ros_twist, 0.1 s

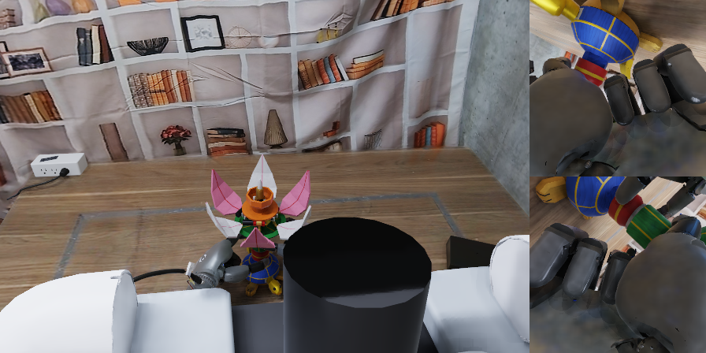R 498 0 122, 39 85 -36, -83 49 27, 64, tips -40 -136 230, -36 -209 230, -7 -148 128, 12 -151 122, 32 -151 116. L 496 18 73, 32 -80 -50, 93 37 1, 59, tips -49 135 234, -49 204 233, -12 147 136, 10 150 133, 29 151 125. Camera -204 71 813, 80 -8 -59, -10 -99 0

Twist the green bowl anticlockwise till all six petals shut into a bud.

right_twist: {linear: {x: 0.013, y: 0.021, z: -0.016}, angular: {x: -0.02, y: 0.04, z: -0.28}}
right_gripper: {position: 0.066}
right_thumb: {thumb_x: 0.000, thumb_y: 0.000, thumb_z: 0.000}
right_index: {index_x: 0.000, index_y: 0.000, index_z: 0.000}
right_middle: {middle_x: 0.000, middle_y: 0.000, middle_z: 0.000}
right_ring: {ring_x: 0.000, ring_y: 0.000, ring_z: 0.000}
right_little: {little_x: 0.000, little_y: 0.000, little_z: 0.000}
left_twist: {linear: {x: 0.009, y: -0.018, z: -0.015}, angular: {x: 0.00, y: 0.00, z: 0.00}}
left_gripper: {position: 0.062}
left_thumb: {thumb_x: 0.000, thumb_y: 0.000, thumb_z: 0.000}
left_index: {index_x: 0.000, index_y: 0.000, index_z: 0.000}
left_middle: {middle_x: 0.000, middle_y: 0.000, middle_z: 0.000}
left_ring: {ring_x: 0.000, ring_y: 0.000, ring_z: 0.000}
left_little: {little_x: 0.000, little_y: 0.000, little_z: 0.000}
